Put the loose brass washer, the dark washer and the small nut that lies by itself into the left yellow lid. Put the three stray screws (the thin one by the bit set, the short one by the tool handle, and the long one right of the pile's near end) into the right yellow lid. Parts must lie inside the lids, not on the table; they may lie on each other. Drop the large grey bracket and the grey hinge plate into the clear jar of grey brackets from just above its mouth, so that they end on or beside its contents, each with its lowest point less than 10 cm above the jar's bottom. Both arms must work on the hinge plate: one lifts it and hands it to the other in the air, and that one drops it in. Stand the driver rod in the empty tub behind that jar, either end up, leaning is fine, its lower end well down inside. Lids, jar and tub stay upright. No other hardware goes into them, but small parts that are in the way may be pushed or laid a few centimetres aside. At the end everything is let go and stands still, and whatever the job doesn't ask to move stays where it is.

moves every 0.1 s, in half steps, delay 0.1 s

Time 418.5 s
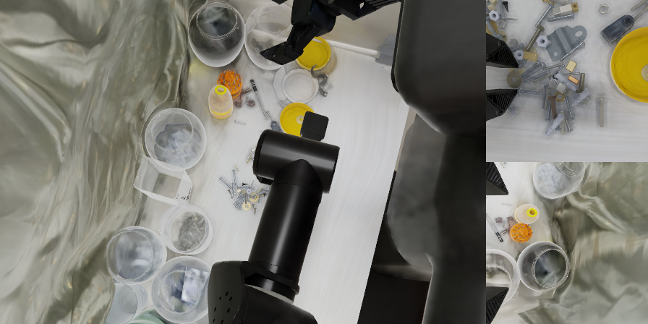C578 R508697353445583512516497599103e618642328 L525761287496600501596504471027e509652227

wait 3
L499502498
L499504498
L500504500
L500504500
L500500500
hold
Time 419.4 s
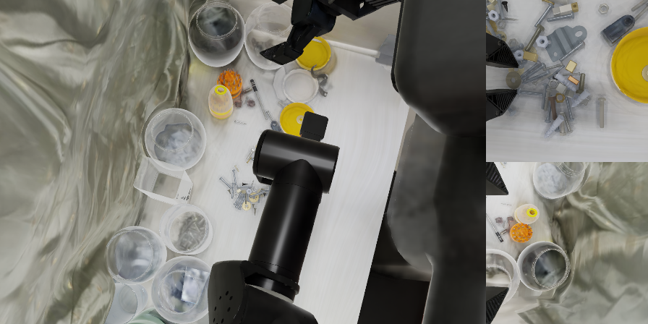C578 R508697353445583512516497599103e618642328 L525761287496600501596504471027e509652228

L500498500
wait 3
L500500500
L499502498
L499502498500500500481
L500502500500500500481
L500502500500500500486
L501502498500500500488
L501502498500500500488
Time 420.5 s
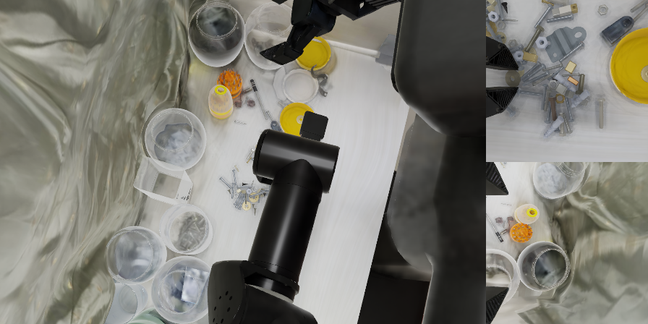C578 R508697353445583512516497599103e618642328 L524761287496600501596504471021e509652228

L501502498500500500488
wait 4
L502482499504500501490
L502462499509498502490
L503450512522494498490
L504448522532492497490
L507464538532490495490
L512478555531488493490
